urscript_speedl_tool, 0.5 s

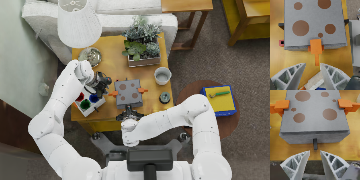R -44 1345 372, -3 82 57, 100 -1 7, 27. L -172 1311 492, 35 94 2, 6 0 -100, 27. Camera 1423, -1 94 35, 100 1 0

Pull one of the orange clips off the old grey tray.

speedl(in_tool([0.003, 0.001, 0.054, 0.04, 0.00, -0.05]), a=5) # right
rq_move(194) # right
speedl(in_tool([-0.006, 0.012, 0.047, 0.05, 0.00, -0.09]), a=5) # left
rq_move(193) # left
